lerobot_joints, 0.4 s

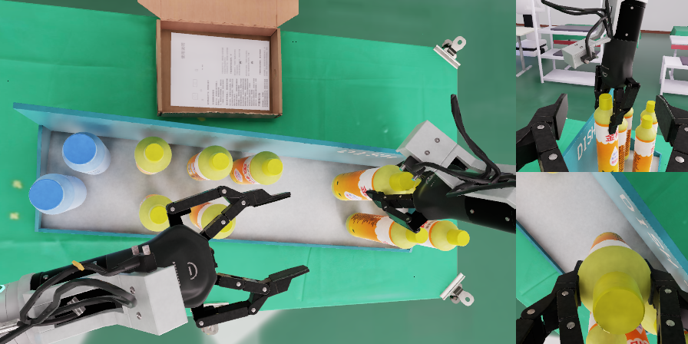R joints 138 -60 -118 75 -68 -63 82, 459 -188 278, 13 13 -98, 71 -70 0, 49. L joints -71 43 42 -54 29 82 15, 411 23 449, 22 -98 0, -98 -22 0, 75. Camera 464 180 889, 2 -26 -96, -3 -96 26
{"right_j1.pos": 138.4, "right_j2.pos": -60.1, "right_j3.pos": -118.3, "right_j4.pos": 74.7, "right_j5.pos": -68.4, "right_j6.pos": -63.1, "right_j7.pos": 82.2, "right_grip.pos": 45, "left_j1.pos": -70.8, "left_j2.pos": 43.4, "left_j3.pos": 42.1, "left_j4.pos": -53.5, "left_j5.pos": 28.9, "left_j6.pos": 81.5, "left_j7.pos": 15.1, "left_grip.pos": 70}

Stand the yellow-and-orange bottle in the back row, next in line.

{"right_j1.pos": 132.0, "right_j2.pos": -54.4, "right_j3.pos": -121.2, "right_j4.pos": 80.2, "right_j5.pos": -75.2, "right_j6.pos": -51.6, "right_j7.pos": 86.7, "right_grip.pos": 30, "left_j1.pos": -70.8, "left_j2.pos": 43.4, "left_j3.pos": 42.1, "left_j4.pos": -53.5, "left_j5.pos": 28.9, "left_j6.pos": 81.5, "left_j7.pos": 15.1, "left_grip.pos": 71}
